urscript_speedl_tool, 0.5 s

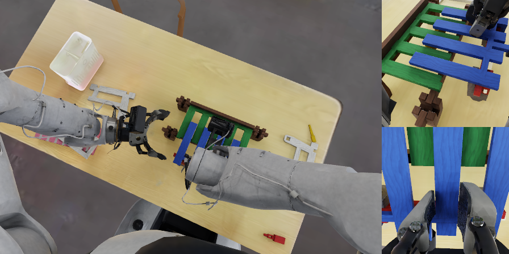R 67 821 97, 9 97 24, 93 0 -36, 23. L -63 766 159, 98 17 -5, -5 0 -100, 119. Camera 920, 0 97 24, 100 0 0

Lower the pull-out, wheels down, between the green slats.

speedl(in_tool([-0.002, 0.001, 0.012, 0.00, 0.00, 0.00]), a=5) # right
rq_move(255) # right
speedl(in_tool([0.000, 0.000, 0.000, 0.00, 0.00, 0.00]), a=5) # left
rq_move(1) # left
